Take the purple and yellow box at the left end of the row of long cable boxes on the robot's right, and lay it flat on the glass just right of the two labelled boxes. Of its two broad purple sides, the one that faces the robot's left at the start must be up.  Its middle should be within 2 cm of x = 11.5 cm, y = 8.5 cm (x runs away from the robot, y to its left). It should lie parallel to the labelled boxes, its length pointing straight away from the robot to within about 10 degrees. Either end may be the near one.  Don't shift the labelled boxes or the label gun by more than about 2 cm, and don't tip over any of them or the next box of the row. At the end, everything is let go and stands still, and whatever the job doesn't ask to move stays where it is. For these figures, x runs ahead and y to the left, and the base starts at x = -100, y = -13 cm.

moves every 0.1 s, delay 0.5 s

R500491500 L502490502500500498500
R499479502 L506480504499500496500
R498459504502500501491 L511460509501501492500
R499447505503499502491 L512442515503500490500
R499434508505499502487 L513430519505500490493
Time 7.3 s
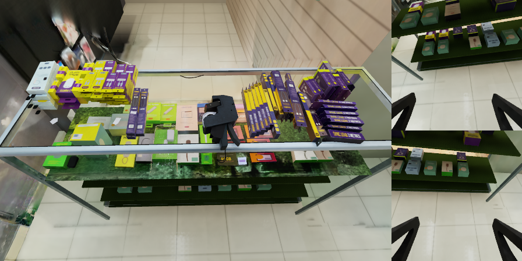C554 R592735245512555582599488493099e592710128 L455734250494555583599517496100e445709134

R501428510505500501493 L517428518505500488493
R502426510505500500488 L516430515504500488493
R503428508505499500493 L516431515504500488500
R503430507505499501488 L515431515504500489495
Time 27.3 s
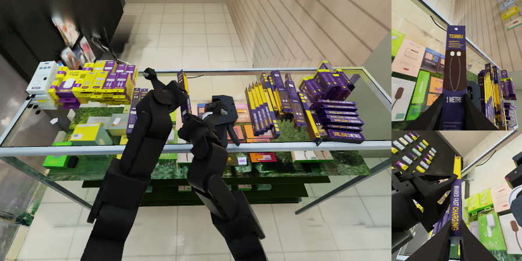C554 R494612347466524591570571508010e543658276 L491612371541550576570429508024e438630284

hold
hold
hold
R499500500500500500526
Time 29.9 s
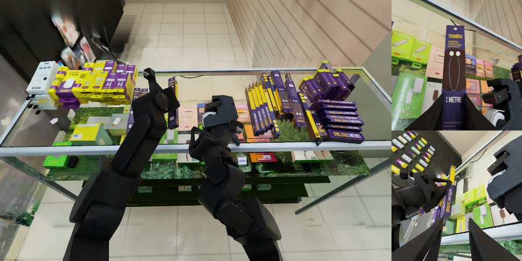C554 R501612333466526590570571507034e554657276 L480621372525564573591458505024e429625283

R502498501 L478515504499498511500e489495498
R502499501 L483515503500499509500e491496498
L485512502500499507500
L489507501500499504500
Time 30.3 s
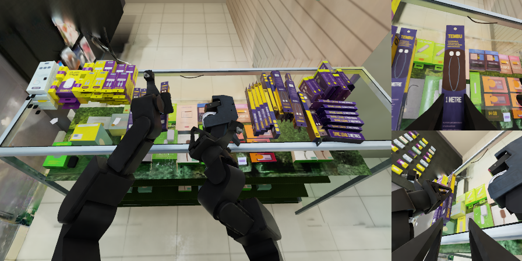C554 R501612332465525590570571508034e554657276 L471626373510569572598482504024e425622283

L494508501
L497508500
L497511500
L496512500
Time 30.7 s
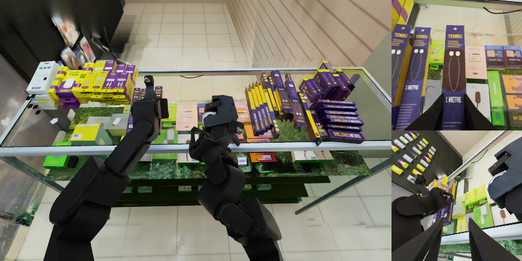C554 R501612332465525591570571508034e554657276 L465633374499571571600496505024e422621282

L496511500
L496506500
L498503499
hold
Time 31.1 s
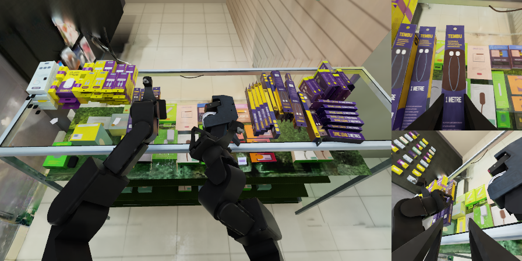C554 R501611332465525591570571508034e555656276 L463634374497571571600498505024e421622282

hold
L498501500
L498501500
L498501500
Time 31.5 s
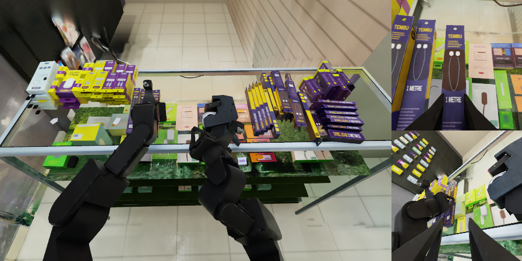C554 R501611332465525591570571508034e555656276 L462638374497571570600498506024e421623282

hold
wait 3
L500500500500500501519
L500500500500500501519
L500500500500500500512
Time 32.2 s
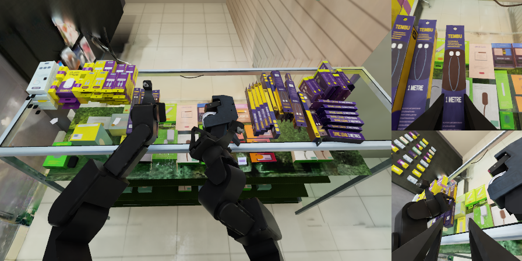C554 R501611332465525591570571508034e555656276 L462638374497571571600499506024e420624282

hold
hold
hold
hold
L500489495
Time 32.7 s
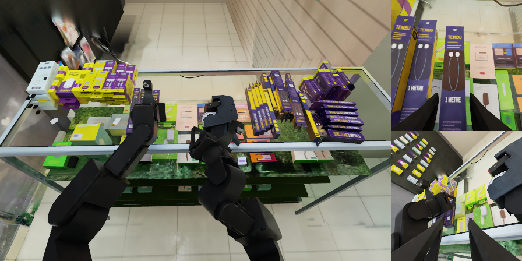C554 R501611332465525591570571508034e555656276 L462638374496571571600500506041e420624282

L500479490
L500464480
L500452471503501501500
L502457471504502501500
L503468475503502501500
L503486486e492482496
L502493496e495485497
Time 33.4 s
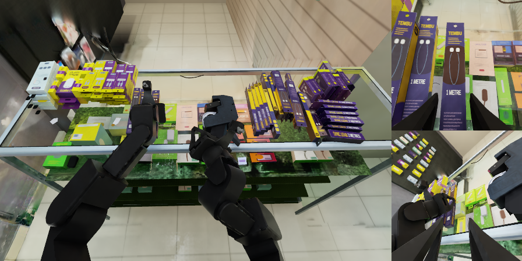C554 R501611332465525591570571508034e555656276 L462636371496573569600499506041e419622281

L498494499
L499496500
L499497500
L499497500
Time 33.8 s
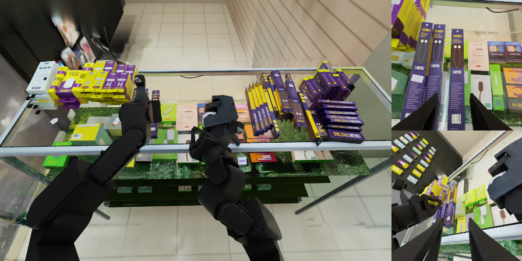C554 R501611332465525591570571508034e555656276 L462623361497571570600498506041e413616280

L500497500
L500497500
hold
hold
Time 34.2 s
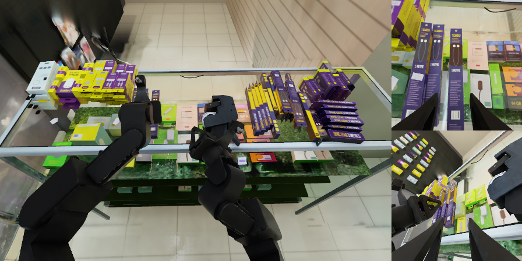C554 R501611332465525591570571508034e555656276 L462622360497571570600499505041e412613279

hold
hold
hold
hold
hold
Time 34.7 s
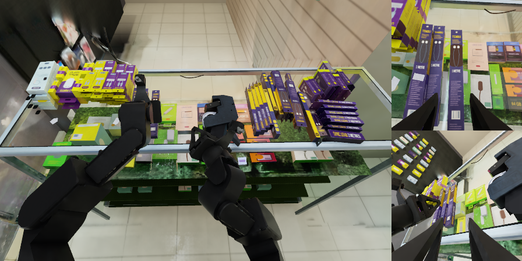C554 R501611332465525591570571508034e555656276 L462621360497571570600500505041e412613279

hold
hold
hold
hold
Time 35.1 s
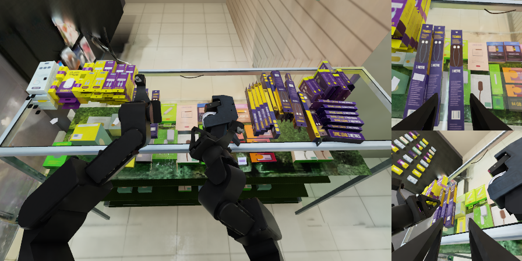C554 R501611332465525591570571508034e555656276 L462621360497571571600500505041e412613279

hold
hold
hold
hold
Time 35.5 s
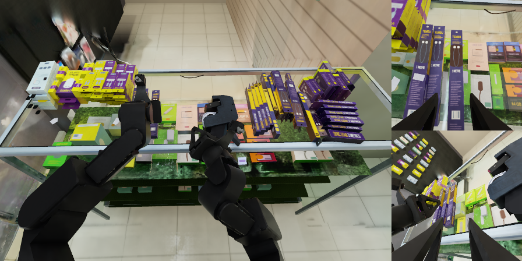C554 R501611332465525591570571508034e555656276 L462621360497571571600500505041e412613279

done
